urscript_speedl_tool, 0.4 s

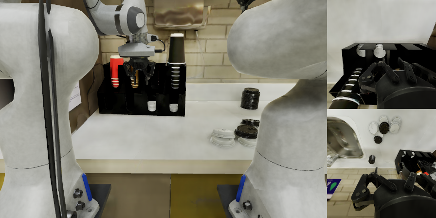R 288 -56 673, -1 87 50, -100 0 -1, 88. L -102 189 889, 3 98 19, -99 1 10, 50. Camera 340, 0 34 94, 100 0 0

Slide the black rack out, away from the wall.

speedl(in_tool([0.000, 0.000, 0.000, 0.00, 0.00, 0.00]), a=5) # right
rq_move(0) # right
speedl(in_tool([-0.001, 0.001, 0.051, 0.00, 0.00, 0.00]), a=5) # left
rq_move(108) # left
